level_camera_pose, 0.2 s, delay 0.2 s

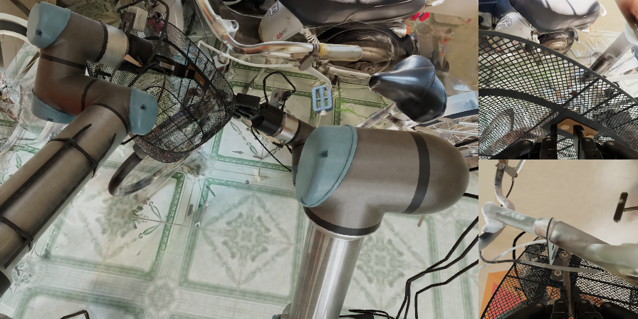R -35 665 516, -87 -48 15, -42 85 31, 8. L -113 617 544, 67 69 28, 68 -41 -60, 22. Camera 1304, 2 89 46, 100 -2 0
R491666379413452515458585531008 L472654386567569528568459440022

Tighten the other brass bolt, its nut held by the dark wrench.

R491666379413452515458585531000 L471654386567569528568459440020
